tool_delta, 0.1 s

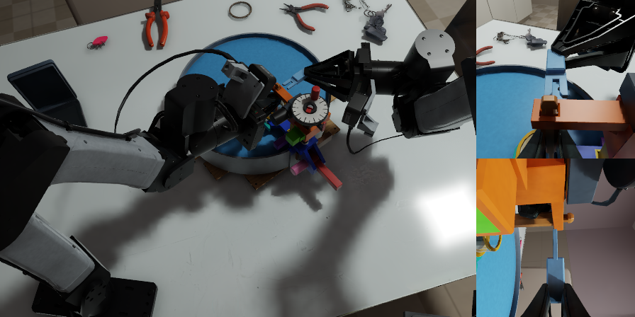R 85 587 469, -100 -3 9, 3 -100 3, 11. L 15 601 430, 73 32 61, 64 2 -77, 11. Camera 737, -6 88 47, 100 7 0

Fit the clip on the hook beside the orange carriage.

R499511502499498496489 L500500500500500500489
